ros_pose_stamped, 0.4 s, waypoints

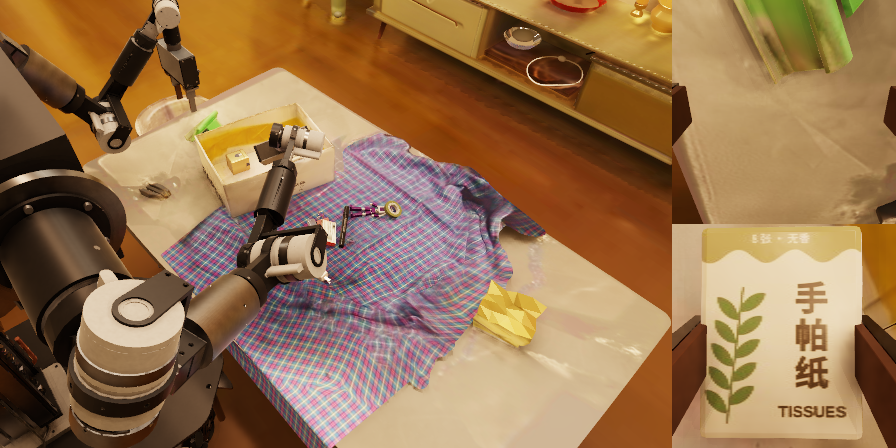R 623 159 62, 44 51 -74, 88 -40 25, 48. L 480 461 132, -4 -2 -100, 0 -100 2, 74. Camera 12 -788 1014, 42 52 -75, 77 -63 0
right_pose: {position: {x: 0.6225, y: 0.1587, z: 0.0622}, orientation: {x: -0.758, y: -0.543, z: -0.352, w: 0.084}}
right_gripper: {position: 0.0480}
left_pose: {position: {x: 0.4799, y: 0.4605, z: 0.1316}, orientation: {x: 1.000, y: -0.001, z: -0.018, w: 0.008}}
left_gripper: {position: 0.0740}

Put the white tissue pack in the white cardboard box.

right_pose: {position: {x: 0.6288, y: 0.1669, z: 0.0411}, orientation: {x: -0.760, y: -0.544, z: -0.347, w: 0.083}}
right_gripper: {position: 0.0592}
